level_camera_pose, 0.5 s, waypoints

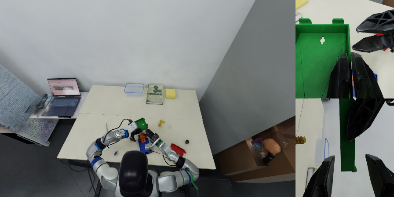R -25 804 348, -69 -1 72, 1 -100 0, 37. L -64 801 347, 76 51 40, 47 0 -88, 2. Camera 1021, -2 79 62, 100 2 0
R494701337431499572501400500037 L484700337576551540547500412002

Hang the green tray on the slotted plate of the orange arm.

R491702341431500573500400500036 L484700337576551540547500412000
